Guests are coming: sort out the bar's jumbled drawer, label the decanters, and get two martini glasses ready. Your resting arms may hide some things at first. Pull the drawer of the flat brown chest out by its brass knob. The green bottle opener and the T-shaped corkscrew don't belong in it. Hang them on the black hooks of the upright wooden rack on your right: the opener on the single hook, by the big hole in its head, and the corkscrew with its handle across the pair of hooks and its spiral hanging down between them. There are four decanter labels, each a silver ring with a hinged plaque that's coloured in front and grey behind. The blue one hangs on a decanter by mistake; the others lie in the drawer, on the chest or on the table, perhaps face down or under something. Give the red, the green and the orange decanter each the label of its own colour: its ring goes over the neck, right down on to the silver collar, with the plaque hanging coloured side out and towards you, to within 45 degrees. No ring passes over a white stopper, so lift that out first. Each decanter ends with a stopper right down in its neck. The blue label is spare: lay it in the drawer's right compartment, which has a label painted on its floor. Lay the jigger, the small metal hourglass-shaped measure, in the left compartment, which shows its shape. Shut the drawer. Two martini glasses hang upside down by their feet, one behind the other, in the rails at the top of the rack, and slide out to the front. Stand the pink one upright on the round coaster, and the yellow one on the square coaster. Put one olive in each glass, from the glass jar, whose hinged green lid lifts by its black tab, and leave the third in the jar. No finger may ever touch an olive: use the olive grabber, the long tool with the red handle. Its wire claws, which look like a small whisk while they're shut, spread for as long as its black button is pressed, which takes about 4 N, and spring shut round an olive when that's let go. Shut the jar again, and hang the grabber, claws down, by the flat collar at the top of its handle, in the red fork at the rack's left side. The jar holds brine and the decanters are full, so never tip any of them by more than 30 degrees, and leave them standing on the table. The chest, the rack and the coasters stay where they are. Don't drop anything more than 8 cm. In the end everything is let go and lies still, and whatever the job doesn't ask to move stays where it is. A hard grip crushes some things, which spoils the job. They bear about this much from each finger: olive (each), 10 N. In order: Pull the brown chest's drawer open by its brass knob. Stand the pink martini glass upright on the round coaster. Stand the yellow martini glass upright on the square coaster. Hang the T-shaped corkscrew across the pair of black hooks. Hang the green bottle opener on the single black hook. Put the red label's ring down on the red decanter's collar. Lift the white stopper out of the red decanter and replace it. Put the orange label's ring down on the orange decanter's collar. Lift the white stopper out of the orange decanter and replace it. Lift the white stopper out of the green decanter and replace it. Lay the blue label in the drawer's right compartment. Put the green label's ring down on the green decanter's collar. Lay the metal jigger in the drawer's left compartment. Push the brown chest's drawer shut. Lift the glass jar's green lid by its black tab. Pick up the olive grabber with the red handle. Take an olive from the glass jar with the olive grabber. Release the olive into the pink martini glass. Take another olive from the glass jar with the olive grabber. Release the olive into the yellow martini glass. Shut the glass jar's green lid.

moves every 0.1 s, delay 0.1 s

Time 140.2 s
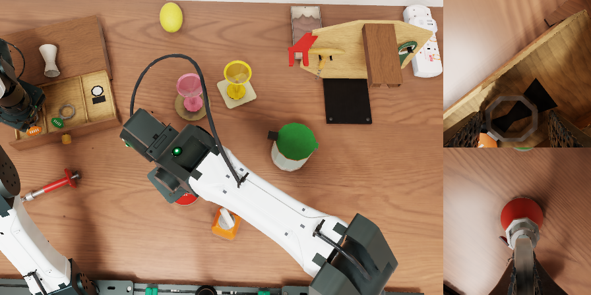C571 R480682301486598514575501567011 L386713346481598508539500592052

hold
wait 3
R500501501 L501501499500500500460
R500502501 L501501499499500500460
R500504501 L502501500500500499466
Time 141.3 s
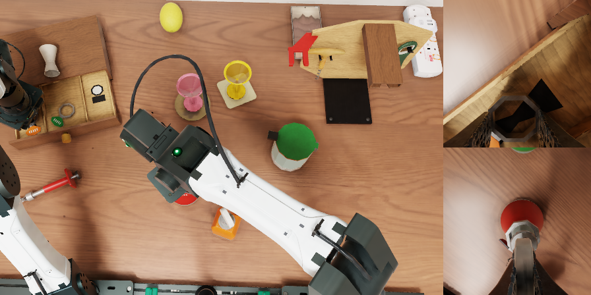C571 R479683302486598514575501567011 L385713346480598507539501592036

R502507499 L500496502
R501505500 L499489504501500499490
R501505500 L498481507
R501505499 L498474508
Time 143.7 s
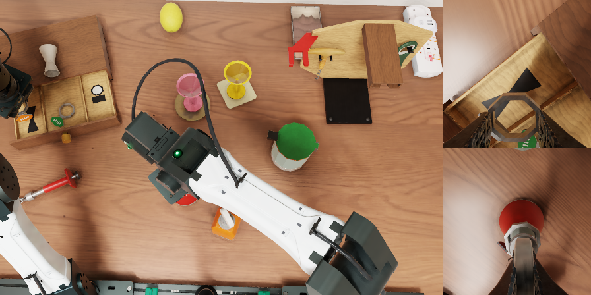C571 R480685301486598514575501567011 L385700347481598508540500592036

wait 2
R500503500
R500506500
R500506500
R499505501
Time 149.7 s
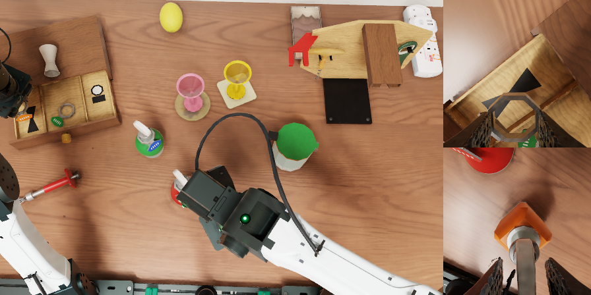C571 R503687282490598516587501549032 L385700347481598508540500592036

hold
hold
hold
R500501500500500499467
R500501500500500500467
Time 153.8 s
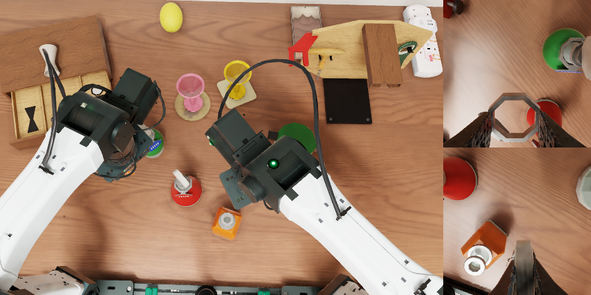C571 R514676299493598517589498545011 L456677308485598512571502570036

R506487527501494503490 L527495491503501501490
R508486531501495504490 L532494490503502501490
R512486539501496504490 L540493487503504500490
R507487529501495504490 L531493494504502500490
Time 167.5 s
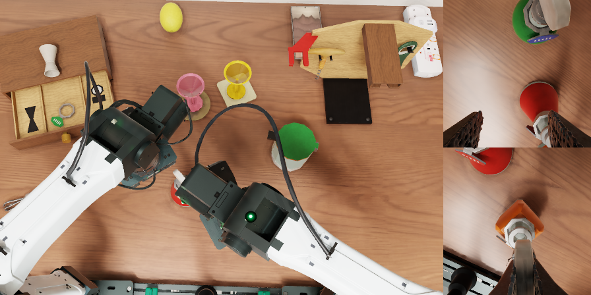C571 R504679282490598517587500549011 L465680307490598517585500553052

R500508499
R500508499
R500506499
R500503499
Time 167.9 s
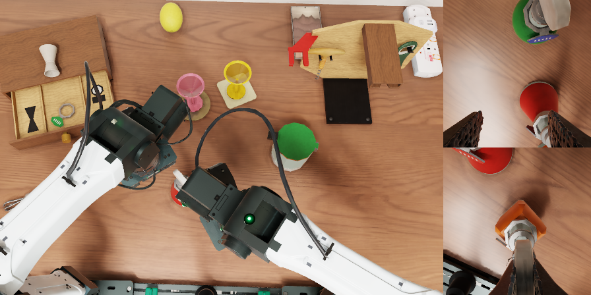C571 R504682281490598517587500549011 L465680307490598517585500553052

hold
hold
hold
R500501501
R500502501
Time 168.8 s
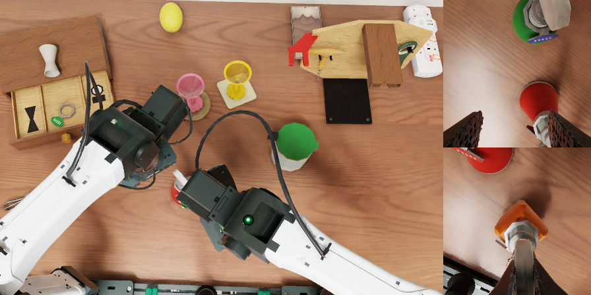C571 R504683281490598517587500549011 L465680307490598517585500553052

R501506500
R501504500
R501502499
R501502499
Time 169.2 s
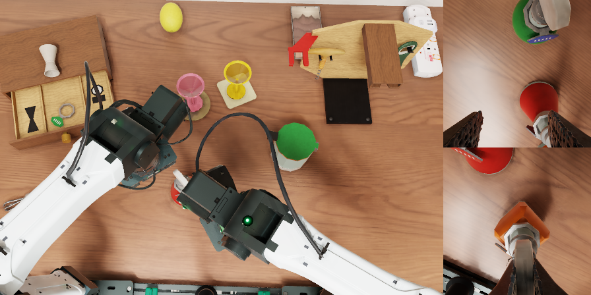C571 R504685281490598517587501549011 L465680307490598517585500553052

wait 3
R501504500 L488499500
R501506500 L476498499
R501506500 L464497498
R501505500 L461495498
R501504500 L467496498500504500500
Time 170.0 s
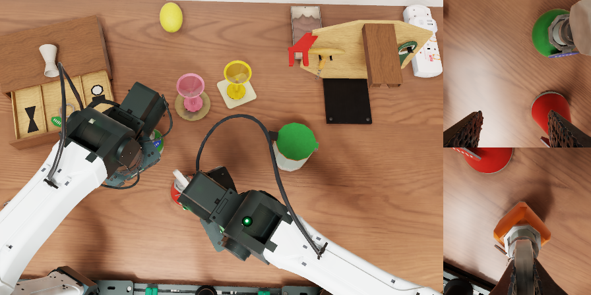C571 R504686281490598517587501549011 L456680307488598517583500556052

R501503500 L468496498499505500500
L466497498499506500500
L468497498499506499500
R501501500499500500523 L468497498499507499500
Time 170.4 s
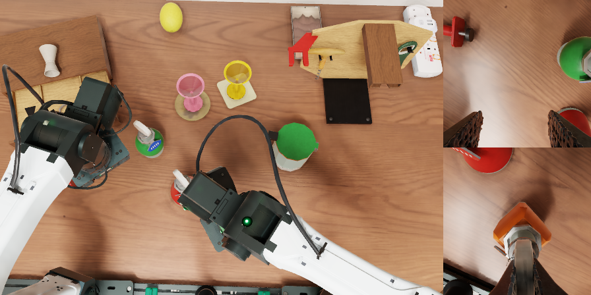C571 R504687281490598518587501549011 L443679307487598517582500558052

R501501500499500500523 L467497498499507499500
R500501500499500500517 L469498498499507499500
L484498499500507499500
L497499500500507499500
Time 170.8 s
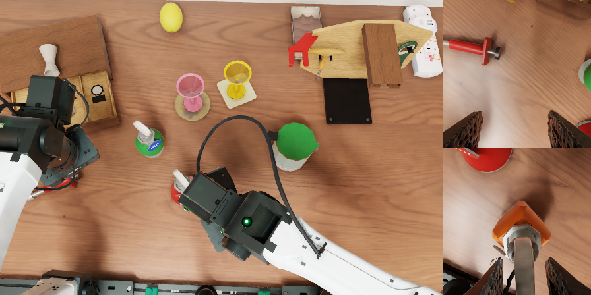C571 R504687281490598517587500549032 L430678307487598517582501558052

L504500500500506498500
L504500500500504498500
R499488499 L503500500500503498500
R499475499 L503500500
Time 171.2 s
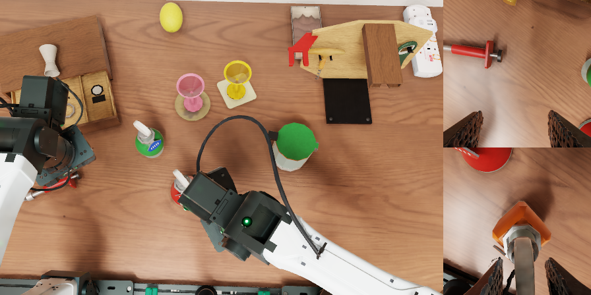C571 R504687281490598517587500549032 L430678307488598517584501554052

R491462507501498502500 L503499500
R481455516503497505500 L502499500
R473466525503494506500
R469479530503492505500
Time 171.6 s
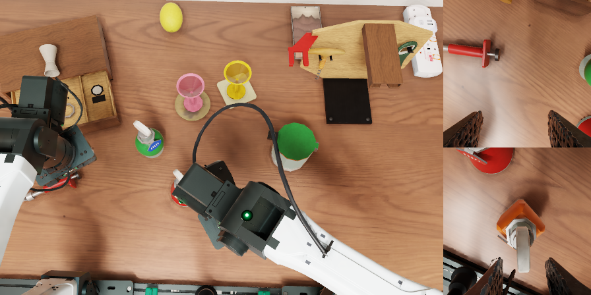C571 R503678283491598517587500550032 L430678307490598517585500553052

R467487532503491504500
R474490523503492504500
R473488524504492505500
R470486528504491505500
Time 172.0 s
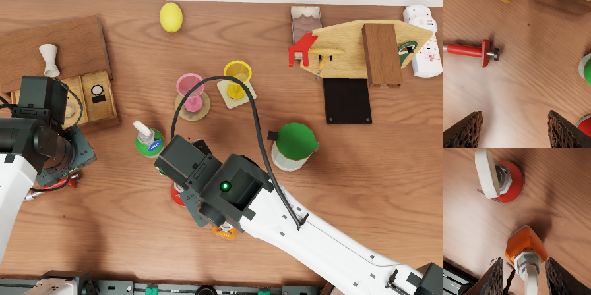C571 R495676291488598518583500556032 L430678307490598517585499553052

R464486534505490506500
R473490526504492505500
R473490525504491505500
R470487528504491505500
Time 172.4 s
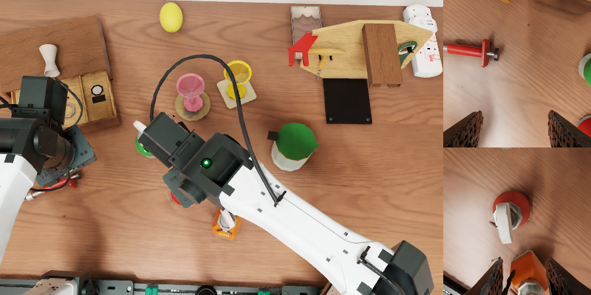C571 R487675300484597520579501562032 L430678307490598517585499553052

R464487535504490506500
R472490526503492505500
R473490526504491505500
R469487528504491505500
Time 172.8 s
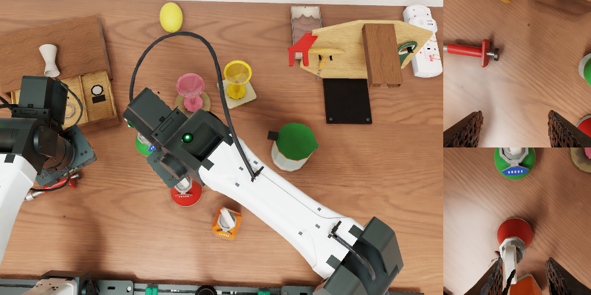C571 R479674308480596521574501567032 L430678307490598517585499553052

R465486534505490506500
R474491525503492504500
R476493524503492503500
R474491525503491504500
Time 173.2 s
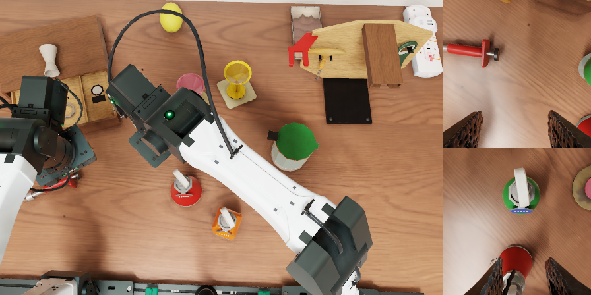C571 R469672317475594523568501573032 L430678307490598517585499553052

R473490527503492504500
R478493522502492503500
R482498518502494503500
R486502513502495503500
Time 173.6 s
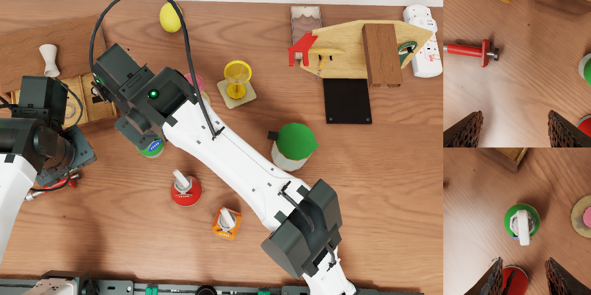C571 R462671325471593523563500577032 L430678307490598517585499553052

R490504511502496503500
R491500510502497503500
R495502507501498502500
R496504505
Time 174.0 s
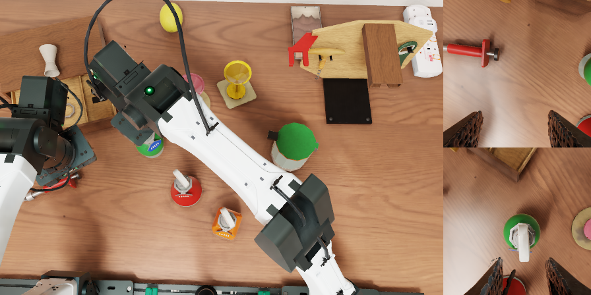C571 R459673327470592523561500579032 L430678307490598517585499553052

R496506505
R498510503
R500513501
R501509501
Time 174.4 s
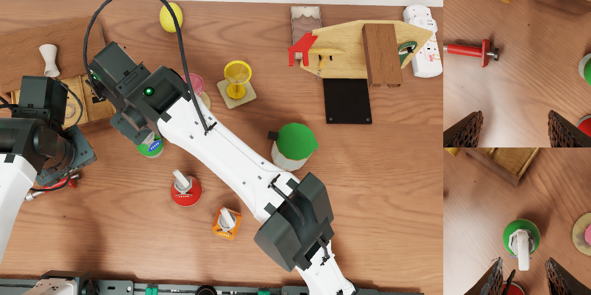C571 R458674328468592524560500580032 L430678307490598517585499553052

R501504501
hold
hold
hold
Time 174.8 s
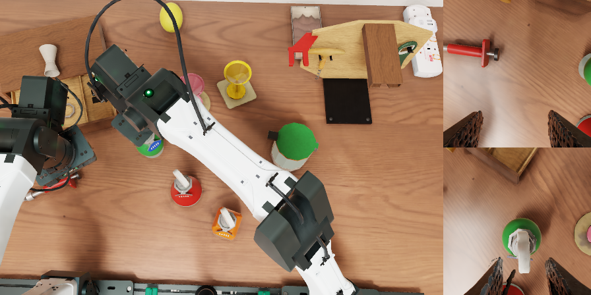C571 R458676328469592524560500580032 L430678307490598517585499553052

hold
hold
hold
hold
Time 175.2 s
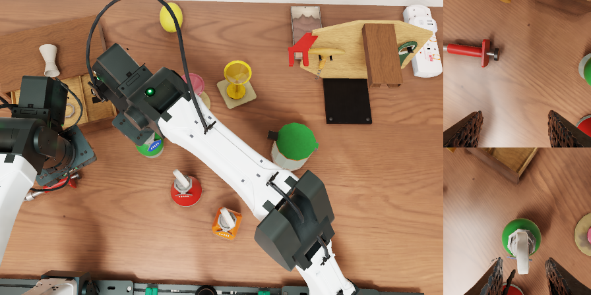C571 R459676328468592523560501580032 L430678307490598517585499553052

R500505501
R499512501500501500500
R500517500
R501516499
R501513499
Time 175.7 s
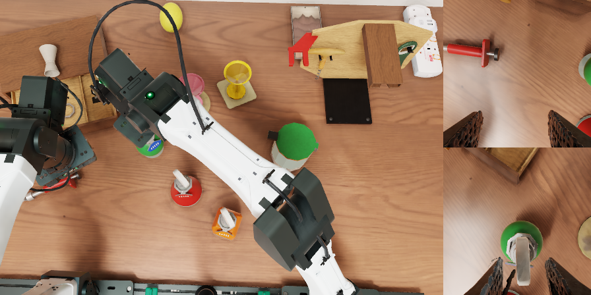C571 R458681329468592523560501580032 L430678307490598517585499553052

R501507499
R500503499
R500503499
R500503499
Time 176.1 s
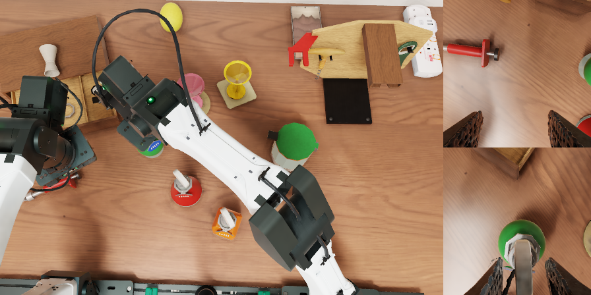C571 R458685329469592523560501580032 L430678307490598517585499553052

R500503499
R500502499
hold
R500496499
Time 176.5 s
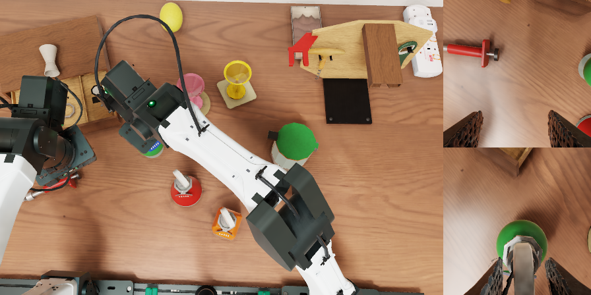C571 R458689328469592522560501580032 L430678307490598517585499553052

R499493500
R499493500
R499493500
R499493500
R499493500
R499494500
R499495500
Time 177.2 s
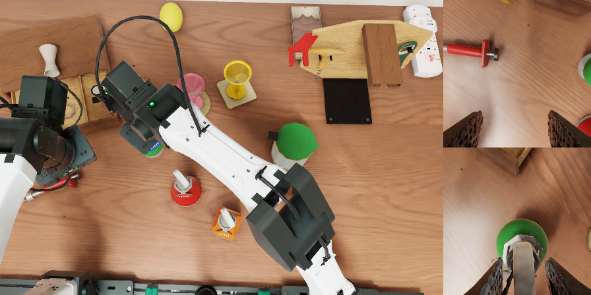C571 R459689328469592522560501580032 L430678307490598517585499553052

R500497500
hold
hold
hold
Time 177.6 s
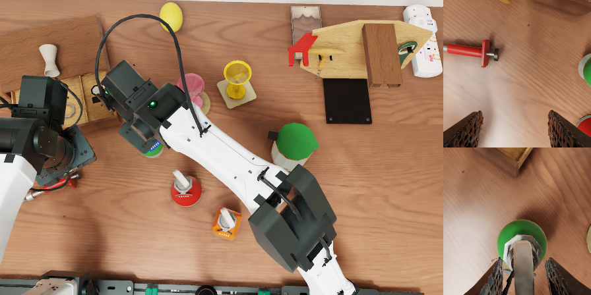C571 R458688328468592523560501580032 L430678307490598517585499553052

R500500500500501500467
R500500500500501500467
R500500500500501500489
R500500500500500500490
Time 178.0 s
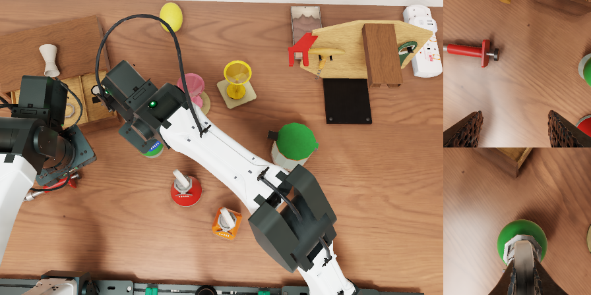C571 R458688328468592523561501579011 L430678307490598517585499553052

R500500500500500500490
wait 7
R500503501
R499506501499500499490
R498506502
R497505502
R496499503
R496493504
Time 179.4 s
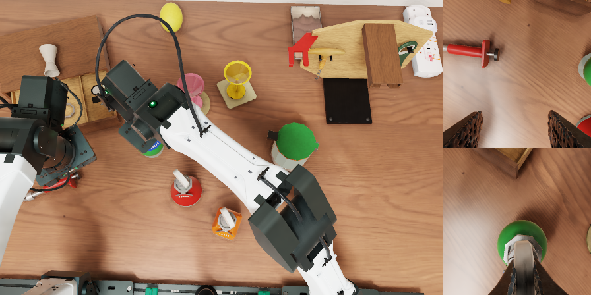C571 R458687328468592523561501579011 L430678307490598517585499553052

R495488504
R496488504
R502486507 L509500506500505501500
R508485511 L518500512500510501500
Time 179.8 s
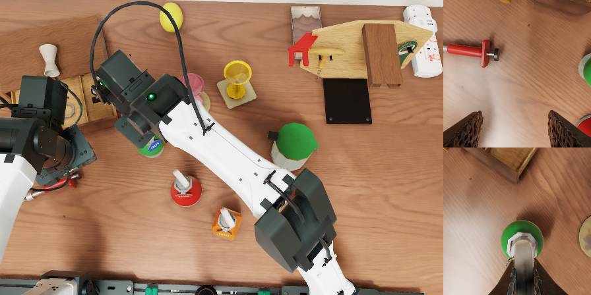C571 R458679328467592524561501579011 L430677307490598518585499553052

R519490518 L525500518500513501500
R528495525 L527503520498515500500
R533496525498498498490 L527504521498516501500
R532491523499497499490 L527503521499516500500
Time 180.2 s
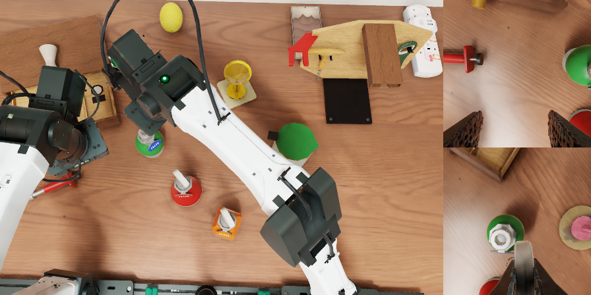C571 R464674332469592524563501578011 L436676311491598519590499544052

R529486522500496501490 L529503520499517500500
R529483521500495501490 L529503520499517500500
R518486514500495502490 L522505514499513500500
R518485516501495502490 L522505514498513500500
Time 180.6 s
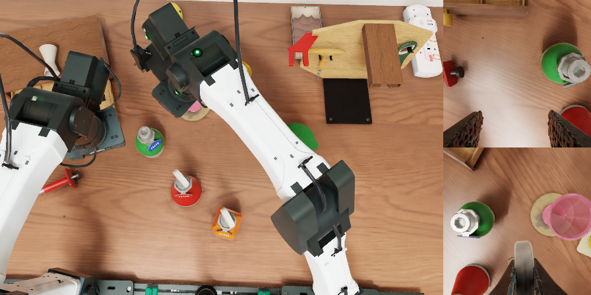C571 R478670340472593523564500577011 L445675318493598521596500528052

R522488515500496501490 L525504516498514500500
R526486519500496502490 L529505519498516500500
R521492517500497501490 L522507512497513499500
R508499510499496501490 L522508512497513499500
